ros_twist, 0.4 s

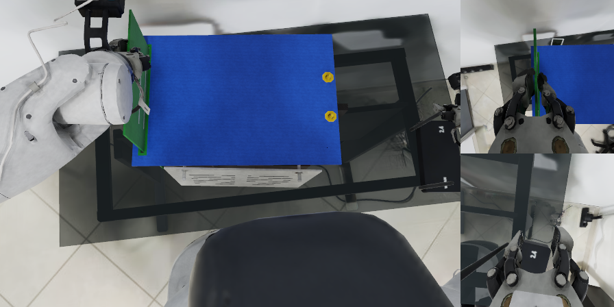R 465 -632 71, 59 4 -80, 14 -99 6, 59. L 523 176 436, 63 -6 -78, -10 -100 -1, 4. Camera 185 28 1056, 20 -2 -98, -11 -99 0

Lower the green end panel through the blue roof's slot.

right_twist: {linear: {x: 0.000, y: 0.000, z: 0.000}, angular: {x: 0.00, y: 0.00, z: 0.00}}
right_gripper: {position: 0.060}
left_twist: {linear: {x: -0.001, y: 0.000, z: -0.119}, angular: {x: 0.00, y: 0.00, z: 0.00}}
left_gripper: {position: 0.000}
